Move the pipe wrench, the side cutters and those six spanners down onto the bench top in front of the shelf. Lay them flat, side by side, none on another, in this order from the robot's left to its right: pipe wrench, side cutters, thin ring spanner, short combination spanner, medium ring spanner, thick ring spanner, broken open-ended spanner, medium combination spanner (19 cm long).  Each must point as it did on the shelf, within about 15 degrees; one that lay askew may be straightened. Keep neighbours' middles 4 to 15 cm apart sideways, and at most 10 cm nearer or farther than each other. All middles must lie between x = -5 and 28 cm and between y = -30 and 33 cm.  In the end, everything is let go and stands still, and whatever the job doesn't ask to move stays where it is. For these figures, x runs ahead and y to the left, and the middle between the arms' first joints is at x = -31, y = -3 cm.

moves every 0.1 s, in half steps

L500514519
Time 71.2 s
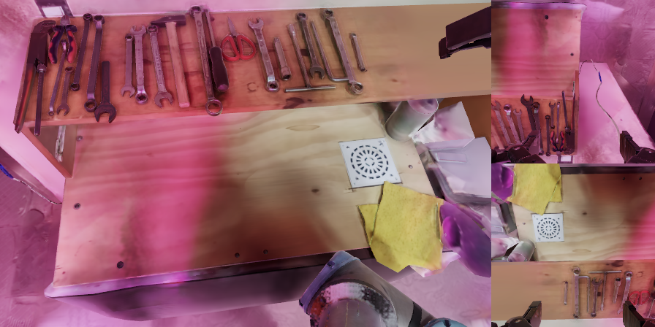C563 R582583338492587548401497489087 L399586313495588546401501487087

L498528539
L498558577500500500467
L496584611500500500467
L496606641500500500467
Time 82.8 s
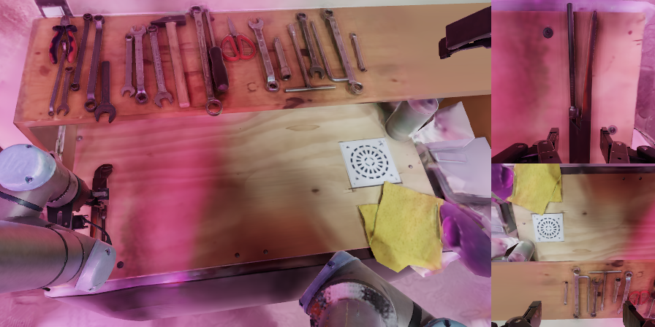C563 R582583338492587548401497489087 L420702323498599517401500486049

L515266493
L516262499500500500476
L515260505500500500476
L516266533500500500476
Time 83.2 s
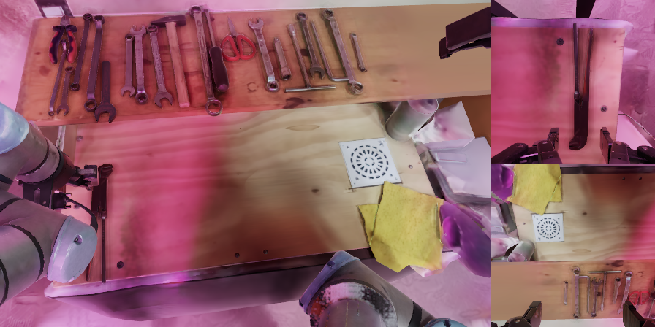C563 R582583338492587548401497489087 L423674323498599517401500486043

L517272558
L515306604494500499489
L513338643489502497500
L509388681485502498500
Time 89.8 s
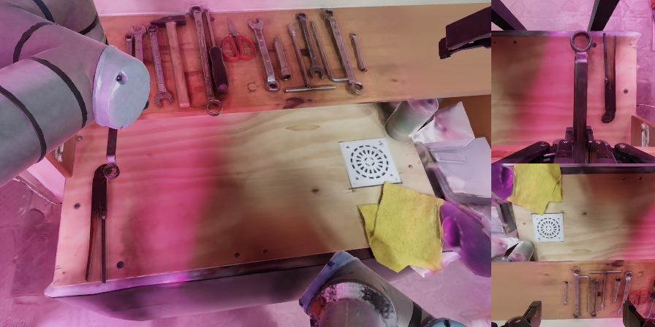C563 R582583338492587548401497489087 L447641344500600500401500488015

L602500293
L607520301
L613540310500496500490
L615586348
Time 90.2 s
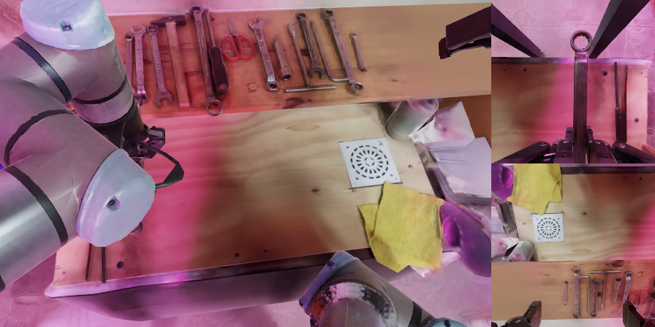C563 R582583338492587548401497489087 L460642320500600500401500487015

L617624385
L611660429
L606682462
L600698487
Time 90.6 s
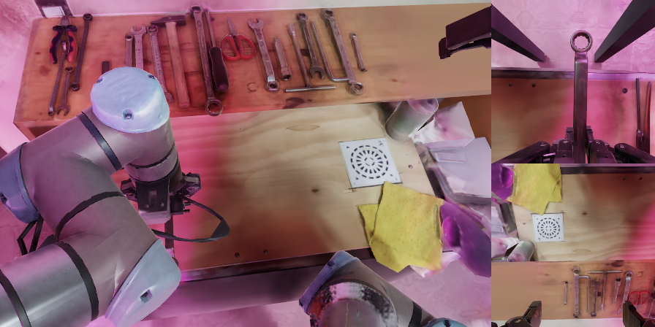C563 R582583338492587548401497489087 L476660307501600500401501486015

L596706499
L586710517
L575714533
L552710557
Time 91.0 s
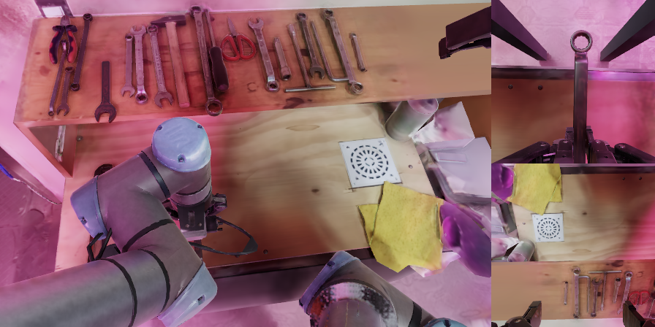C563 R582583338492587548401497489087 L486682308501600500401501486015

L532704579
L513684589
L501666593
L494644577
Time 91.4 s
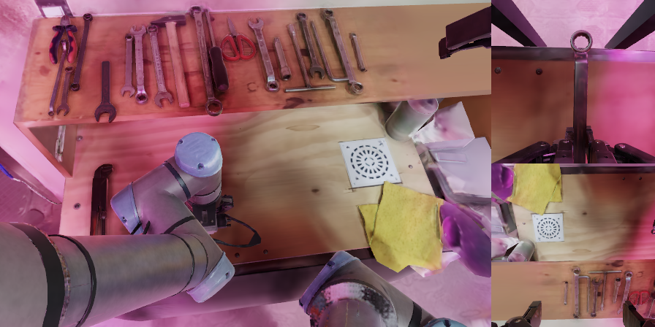C563 R582583338492587548401497489087 L490707319500600500401500486015

L493628561
L494606539
L496588524
L497560514
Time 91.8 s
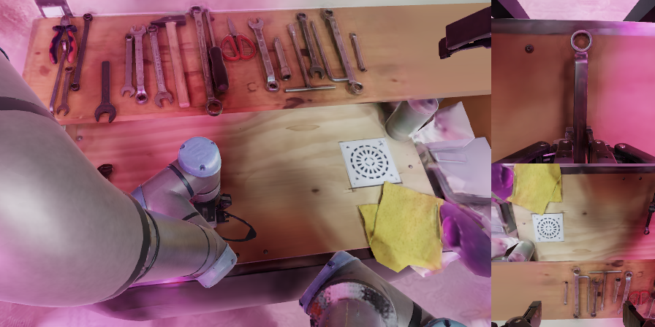C563 R582583338492587548401497489087 L489720324500600500401500486015

L498540508
L498522504500500500514
L499512503500500500512
L498506501500500500512
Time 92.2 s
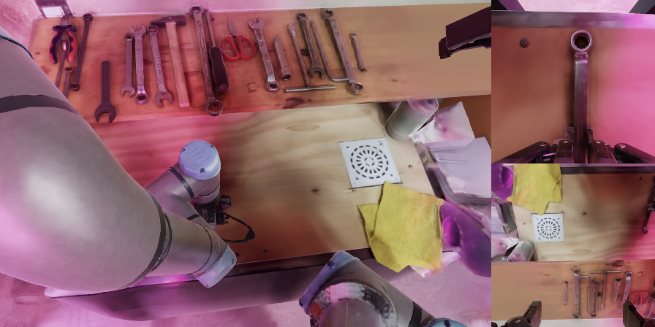C563 R582583338492587548401497489087 L489724325501600500401501486018

L498502501500500500512
L498502501500500500506
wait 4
L502476499
L502452499
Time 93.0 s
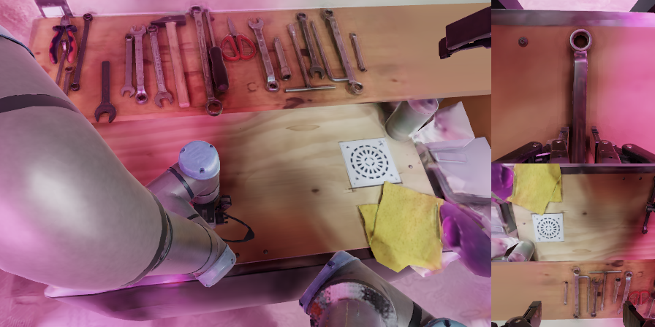C563 R582583338492587548401497489087 L489724325500600500401500486027

L495406489
L491368478
L482334464
L475312456
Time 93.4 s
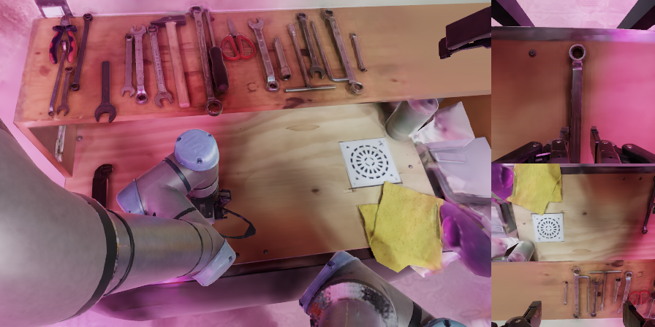C563 R582583338492587548401497489087 L488713324500600500401500486027

L466298457
L461290460
L455286469
L449284475
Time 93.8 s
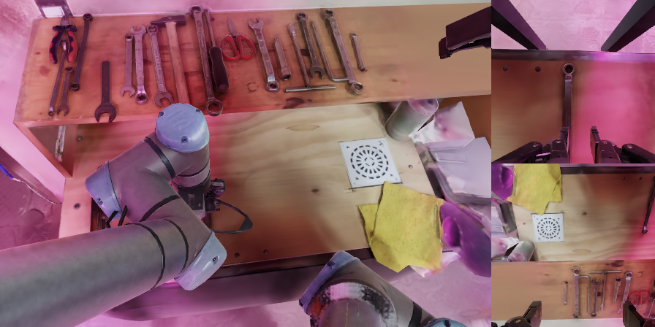C563 R582583338492587548401497489087 L484685319500600500401500486027

L443286491
L436288502
L419302529
L406314554
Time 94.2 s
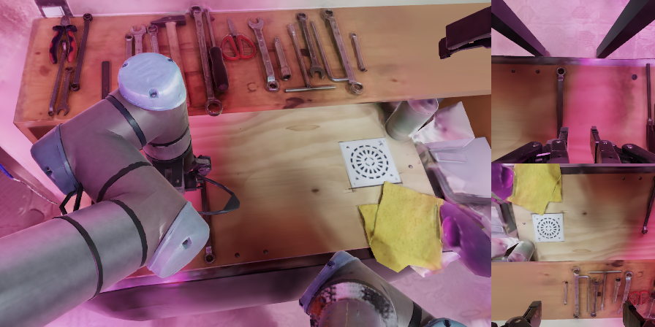C563 R582583338492587548401497489087 L478663319500600500401500486027

L388348589500498500500
L376378615
L367418639500496500500
L365450654500494500500
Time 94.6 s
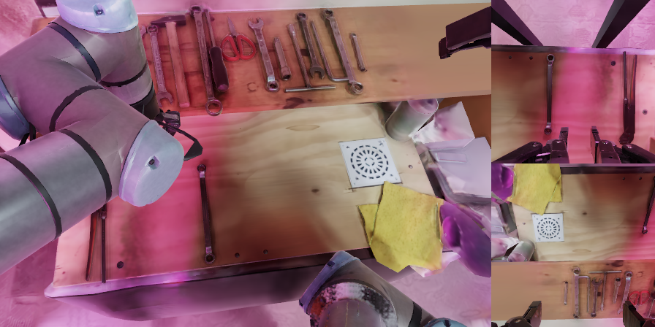C563 R582583338492587548401497489087 L463645332501600500401501485027

L363476665
L361490671
L369498664500496500500
L376502657500496500500
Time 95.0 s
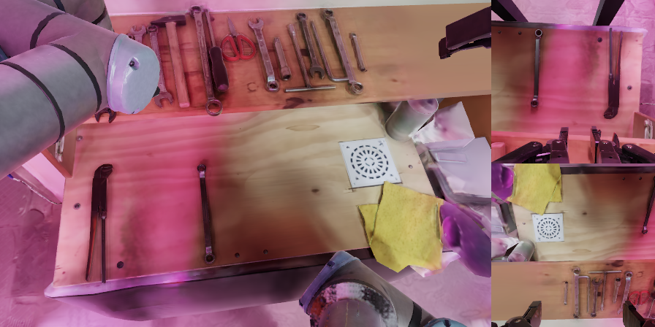C563 R582583338492587548401497489087 L449643350501600500401501483027

L399504629
L418504603
L445502567
L467502542
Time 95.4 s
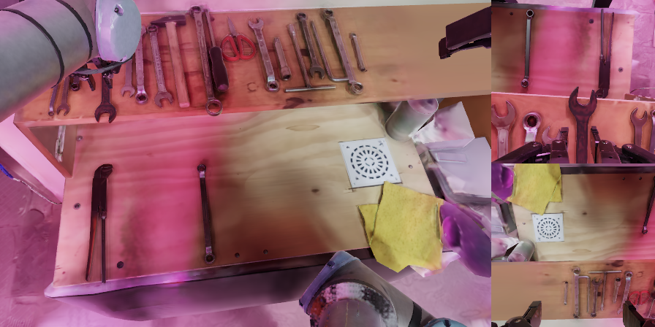C563 R582583338492587548401497489087 L437643365501600500402501482027

L482500521
L490500511
L496500505
hold
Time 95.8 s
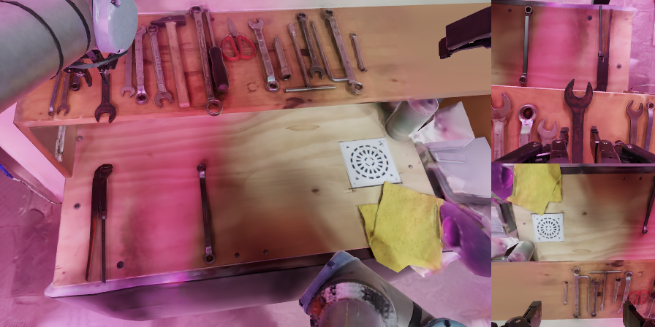C563 R582583338492587548401497489087 L435643368501600500402501482027

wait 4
L501530497
L501562497
L501576497
L501580497
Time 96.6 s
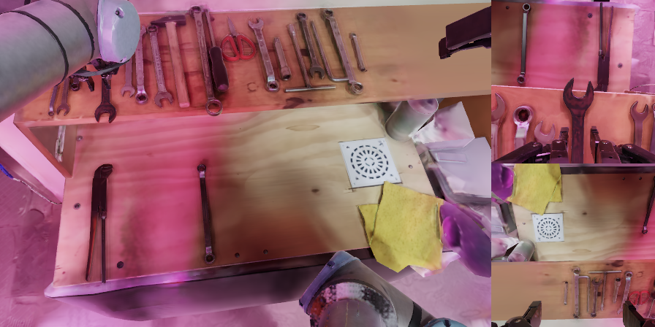C563 R582583338492587548401497489087 L435648368501600500402501482027

L501564497
L502550499
L502532499
L502520499
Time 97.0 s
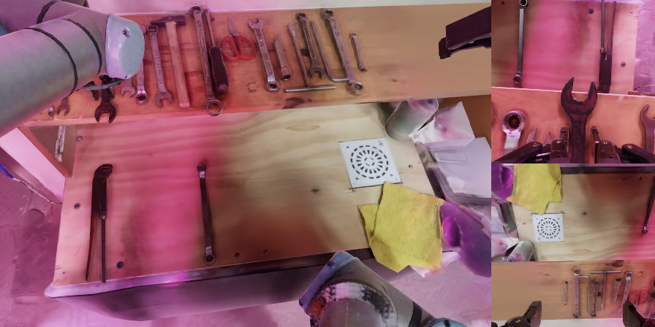C563 R582583338492587548401497489087 L435654368501600500402501482027

L502512499
L502508499
L502504499500498500473
L500500500500498500473
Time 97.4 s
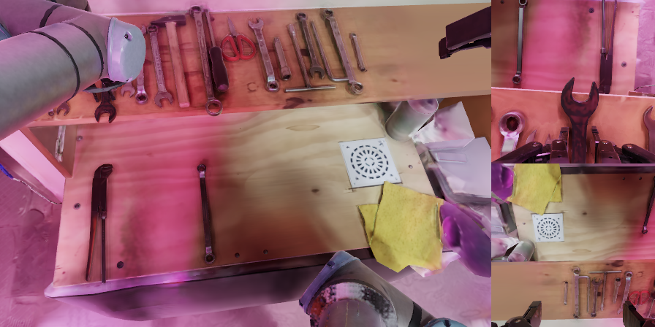C563 R582583338492587548401497489087 L435656367501600500402501482027

L499498498500498500473
L499498498
L498480497498500501483
L499464498498500501483
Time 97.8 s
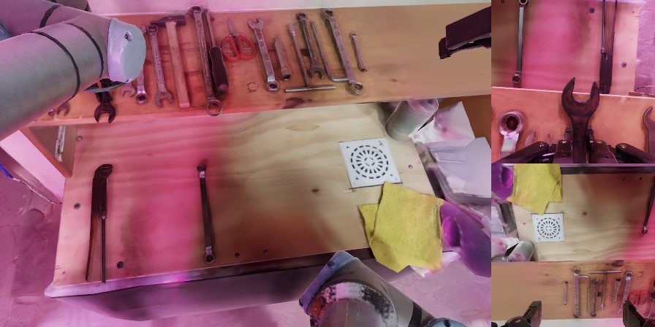C563 R582583338492587548401497489087 L435656367500600500402500481017

L500442493500500500483
L502422492
L503422482
L504428476
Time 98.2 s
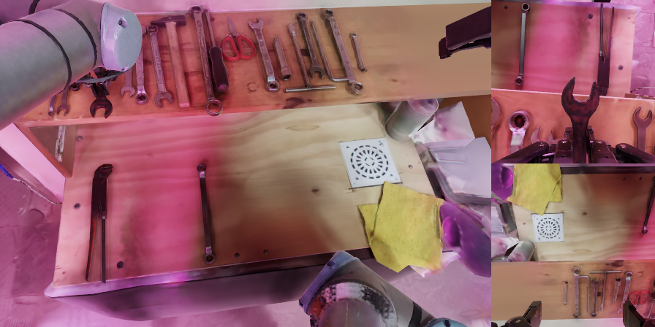C563 R582583338492587548401497489087 L435649366500600499402500481017

L503446479
L502464485
L500476493
L501484497
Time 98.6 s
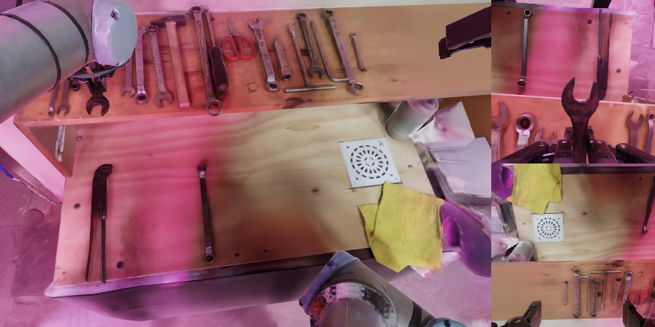C563 R582583338492587548401497489087 L435645364500600500402500481017

L500490500
L500492500
L501492502
L500494500
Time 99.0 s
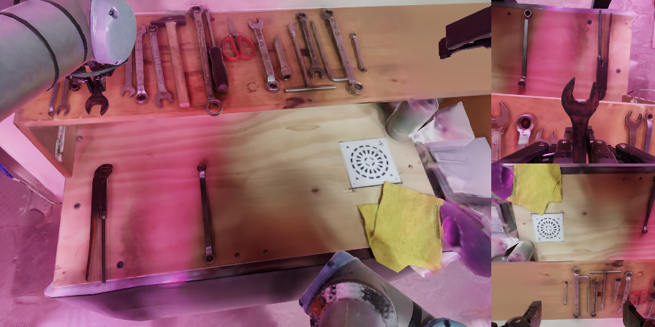C563 R582583338492587548401497489087 L435644364500600500402500481017

hold
hold
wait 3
L516502483
L530502465
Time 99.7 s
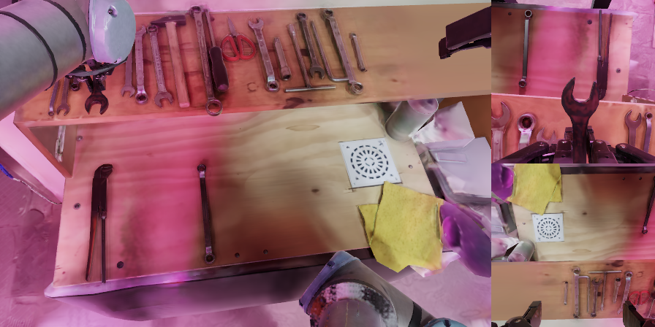C563 R582583338492587548401497489087 L435643364500600500402501481017

L563502428498502501490
L589500397
L614500368498504501490
L628498350500506500490
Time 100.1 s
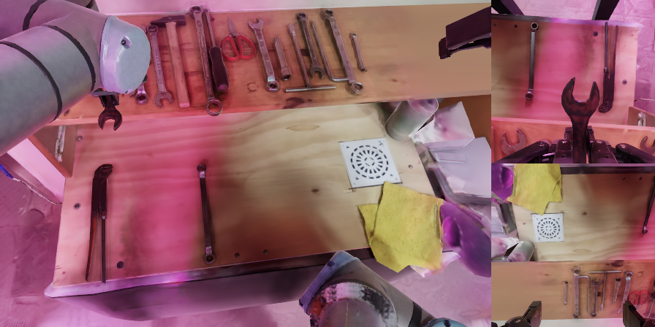C563 R582583338492587548401497489087 L445643353500600500402500482017

L638500339
L641500332
L646518337500506500490
L649534342
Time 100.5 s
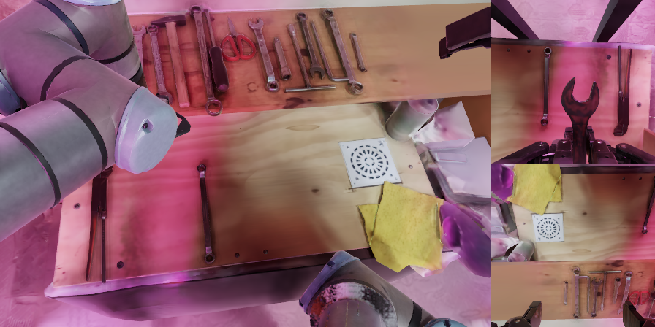C563 R582583338492587548401497489087 L462643333500600500401500485017

L645576373
L640612399
L625648436
L613676465
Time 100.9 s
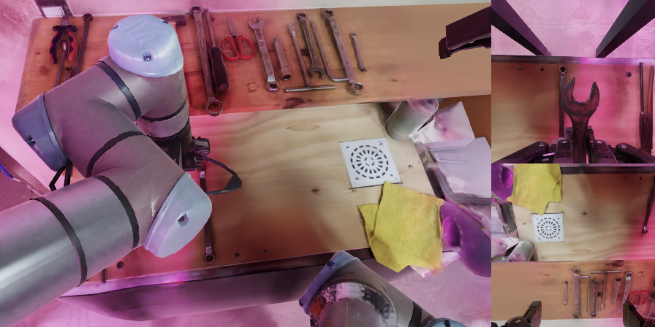C563 R582583338492587548401497489087 L480654321500600500401500486017

L603692483
L597702496
L591706502
L589710506
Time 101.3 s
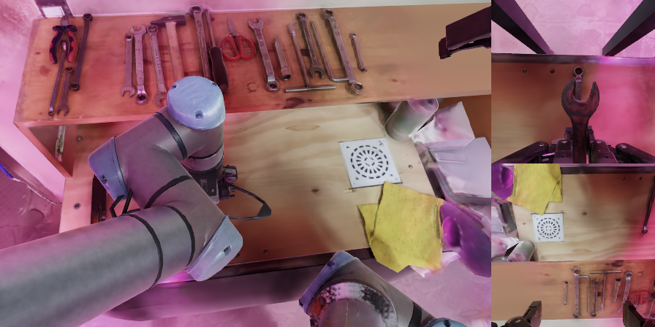C563 R582583338492587548401497489087 L492678320500600500401500486017

L578710513
L568712519
L547698527
L532682532
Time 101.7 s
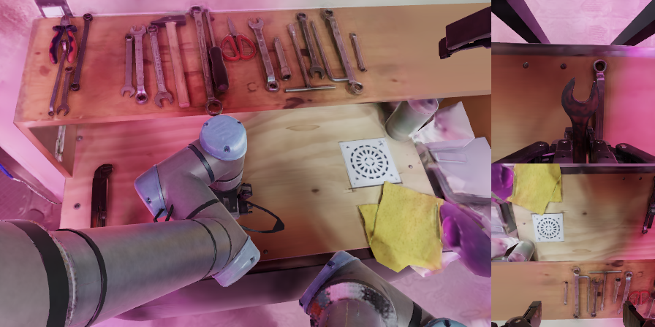C563 R582583338492587548401497489087 L500702322500600500401500486017

L518658529
L508638524
L501612516
L498590508
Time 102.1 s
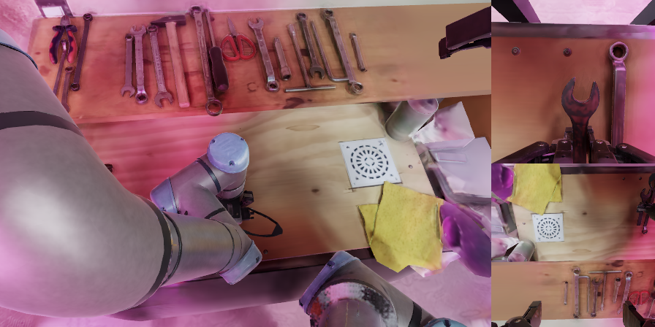C563 R582583338492587548401497489087 L502719326500600500401500486017

L498562504
L498540501
L498524501500500500514
L498512501500500500511
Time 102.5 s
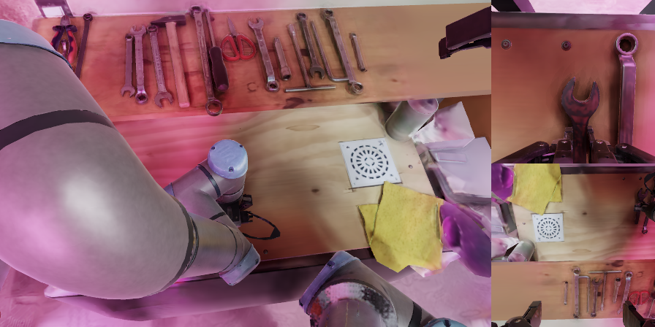C563 R582583338492587548401497489087 L502725326500600500401500486017

L498506501500500500511
L497500499500500500511
L499498498500500500506
L499496498
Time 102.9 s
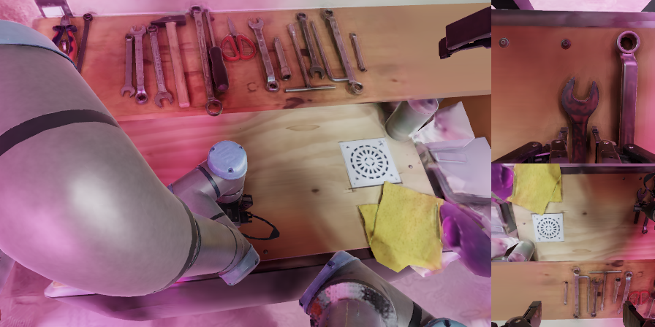C563 R582583338492587548401497489087 L502726326500600500401500486028

L499496498
L499496498
L500496500
hold
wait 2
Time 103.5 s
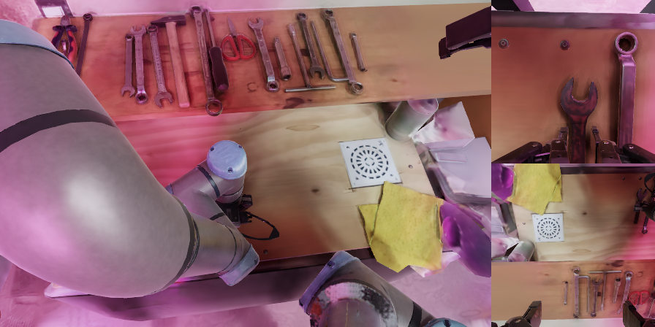C563 R582583338492587548401497489087 L502725326500600500401500486028

L500474500
L500450500
L486402490
L475362478
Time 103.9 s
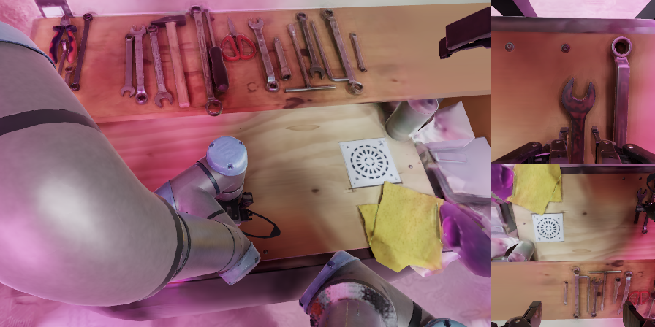C563 R582583338492587548401497489087 L501719326500600500401500486028

L457328468
L445306461
L432294462
L422288466
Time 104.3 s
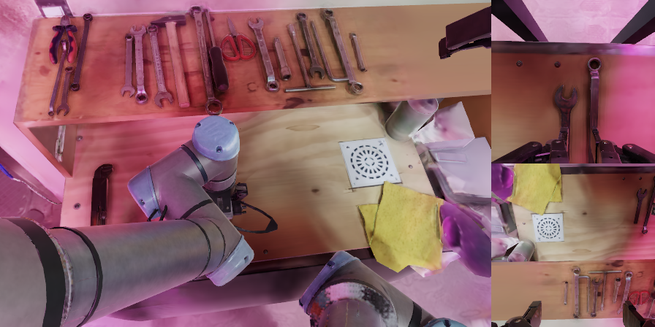C563 R582583338492587548401497489087 L496697322500600500401500486028

L414286471500500500487
L408286477500500500487
L399288485500500500487
L391292495
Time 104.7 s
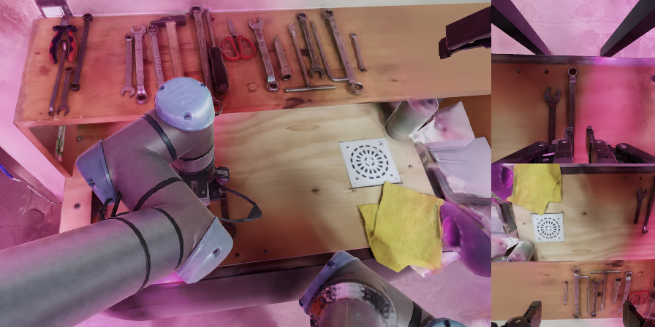C563 R582583338492587548401497489087 L485671319500600500401500486016

L374306517
L360322535
L340356564500502500500
L327386586500504500500
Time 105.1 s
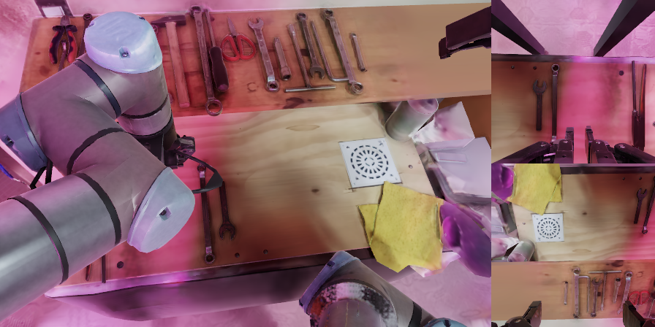C563 R582583338492587548401497489087 L469650323500600500401500486015

L320424607
L315452622500506500500
L312476633
L310492642501506502500
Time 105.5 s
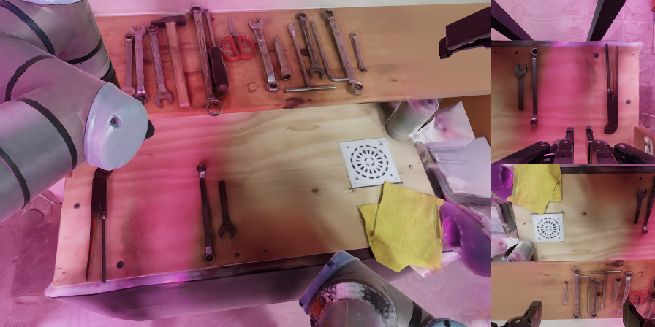C563 R582583338492587548401497489087 L450642335501600500401501488015

L309500644
L310504646501506502500
L316506640
L325506635
